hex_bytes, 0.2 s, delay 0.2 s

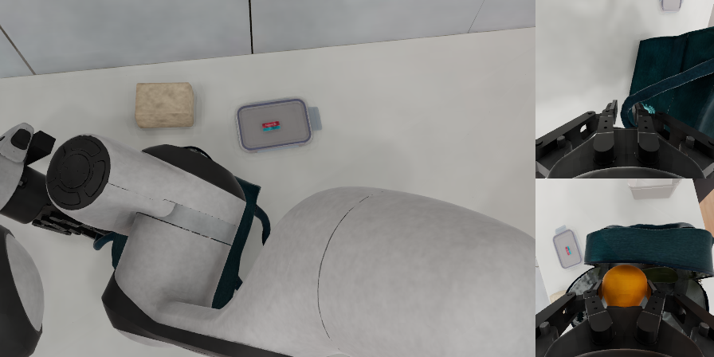R -106 848 264, 20 97 17, -17 20 -97, 60. L -254 937 273, 68 71 -20, 72 -70 -3, 24. Camera 1017, 0 93 36, 100 0 0

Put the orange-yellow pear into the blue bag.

80D7F795380A8017FFC40800800800800800800B6C
